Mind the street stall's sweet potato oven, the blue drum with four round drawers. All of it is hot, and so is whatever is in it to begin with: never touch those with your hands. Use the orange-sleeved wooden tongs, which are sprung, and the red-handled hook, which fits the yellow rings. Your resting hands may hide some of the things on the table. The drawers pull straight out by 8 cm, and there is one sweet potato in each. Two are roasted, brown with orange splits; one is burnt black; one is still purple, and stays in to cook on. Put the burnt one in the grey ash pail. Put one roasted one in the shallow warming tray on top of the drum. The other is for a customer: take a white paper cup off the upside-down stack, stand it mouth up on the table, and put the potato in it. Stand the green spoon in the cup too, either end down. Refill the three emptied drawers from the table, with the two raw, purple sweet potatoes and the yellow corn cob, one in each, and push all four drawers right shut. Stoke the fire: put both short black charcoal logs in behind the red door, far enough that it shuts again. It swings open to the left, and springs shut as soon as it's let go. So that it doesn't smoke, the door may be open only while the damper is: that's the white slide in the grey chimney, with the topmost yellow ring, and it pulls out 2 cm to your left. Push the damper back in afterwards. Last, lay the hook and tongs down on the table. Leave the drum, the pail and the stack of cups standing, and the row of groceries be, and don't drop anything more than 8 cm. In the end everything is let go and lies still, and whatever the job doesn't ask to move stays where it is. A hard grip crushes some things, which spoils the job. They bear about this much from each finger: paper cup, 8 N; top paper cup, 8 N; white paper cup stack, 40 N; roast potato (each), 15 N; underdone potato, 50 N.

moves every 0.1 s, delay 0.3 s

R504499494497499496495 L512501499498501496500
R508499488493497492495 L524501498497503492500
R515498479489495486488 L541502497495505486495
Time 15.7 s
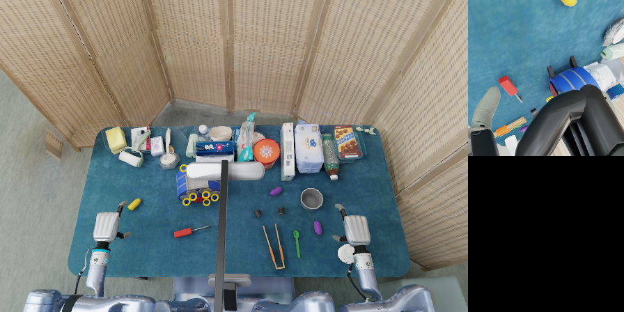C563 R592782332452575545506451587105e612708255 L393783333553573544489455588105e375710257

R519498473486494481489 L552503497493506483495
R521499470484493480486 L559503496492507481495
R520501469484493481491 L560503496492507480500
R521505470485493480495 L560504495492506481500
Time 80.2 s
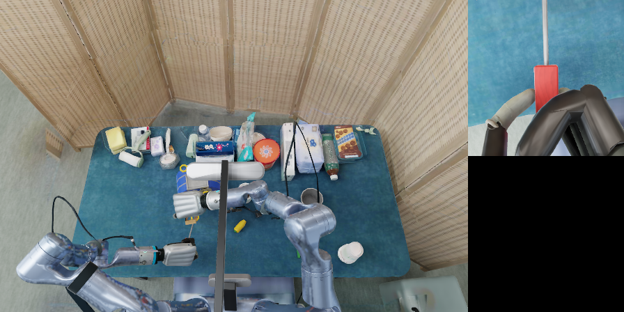C563 R459753332499600500402499482035e542664300 L452781307497596528597509478023e391678285

R499491500500505500490
R499483500500510500490
R495476517499517500490
R492476534498521500490
R491483548500521500490
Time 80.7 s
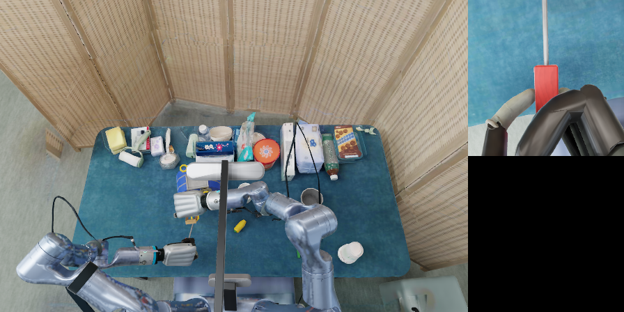C563 R459750332499600500401499489035e541662298 L452781307497596528597509478023e391678285

R491492551500520500490
R494507535499514499490
R497516519500508499490
R499519505499503500490
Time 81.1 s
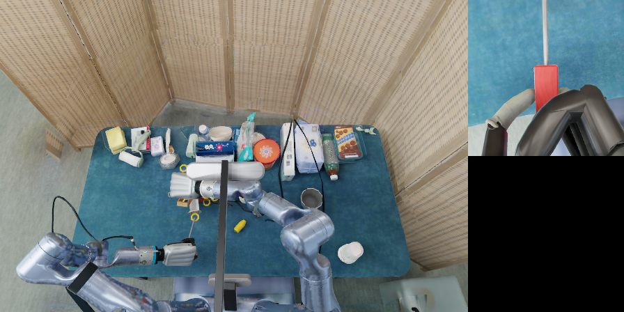C563 R455743348498600497402498519035e537660295 L452781307497596528597509478023e391678285

R500516501
R500510499499501500517
R499505498499501500517
R499501498499500500511
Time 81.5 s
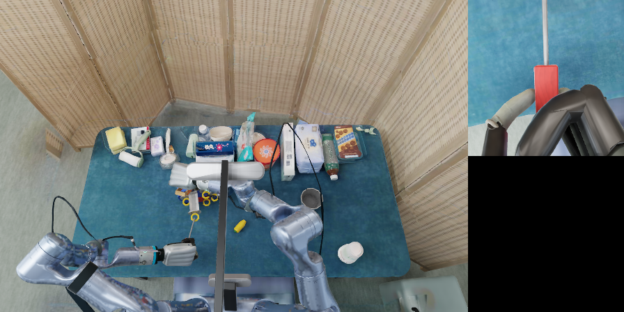C563 R455749354498600498403499525035e534663297 L452781307497596528597509478023e391678285

R500501498
hold
hold
hold
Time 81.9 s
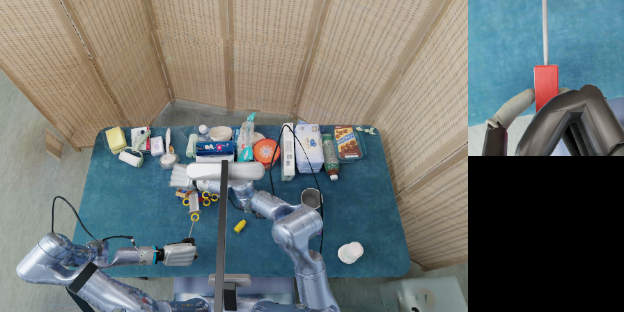C563 R455749353498600497403499525040e534664298 L452781307497596528597509478023e391678285

hold
hold
hold
R499489498
R498477495
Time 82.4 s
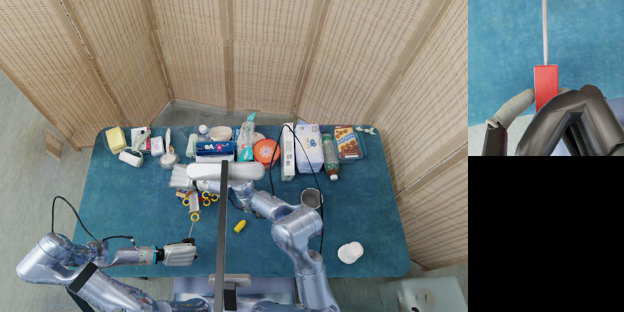C563 R455750353498600497403499525040e534664298 L452781307497596528597509478023e391678285

R505472491500500500500
R514475486497502501500
R528495482492505501500
R536510481489506502500
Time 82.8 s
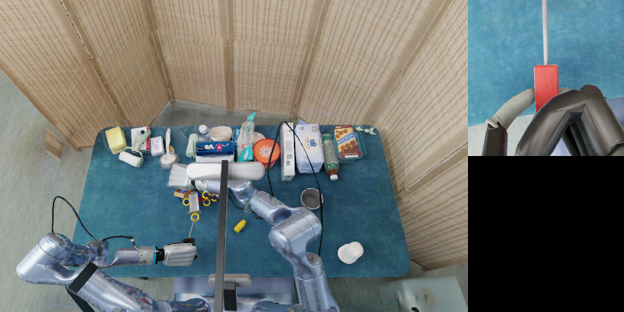C563 R454743350498600495403499526040e534660294 L452781307497596528597509478023e391678285

R539526484487509502500
R535530487488510503500
R532538490489511502500
R530541493490512502500
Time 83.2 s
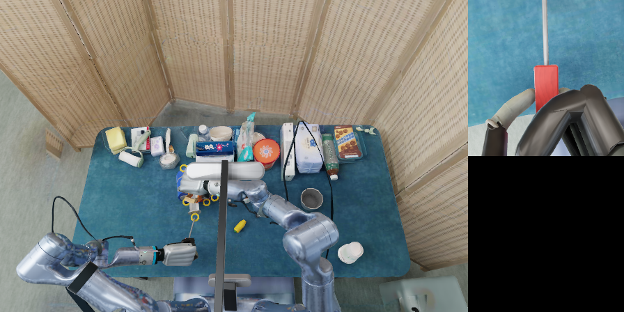C563 R468746343496598482406502533040e542657292 L452781307497596528597509478023e391678285

R528546493490513501500
R527548493490514501500
R527547493493515500500
R528547493494516499500
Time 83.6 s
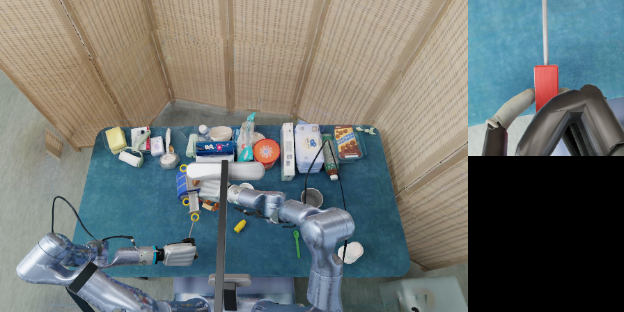C563 R480763340492596472411506546040e548662298 L452781307497596528597509478023e391678285

R521537493496514499500
R517527494498510498500
R508513496499505499500
R503504499
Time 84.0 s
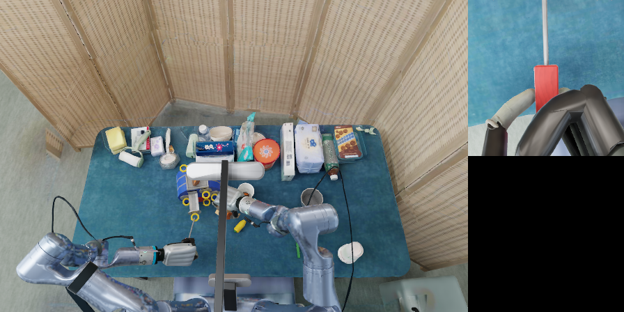C563 R491781338487593466422511562040e543668303 L452781307497596528597509478023e391678285

hold
hold
hold
R503505491503501503500
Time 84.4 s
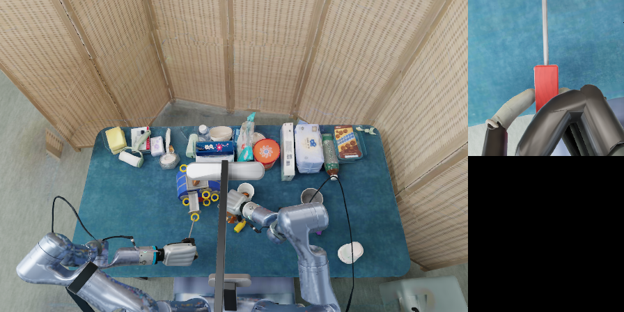C563 R493784337486593466425513565040e540673305 L452781307497596528597509478023e391678285

R507510482506502506500
R509519479504503507500
R507522486504502506500
R504520492502501503500
R502517496
R500508500500500500477
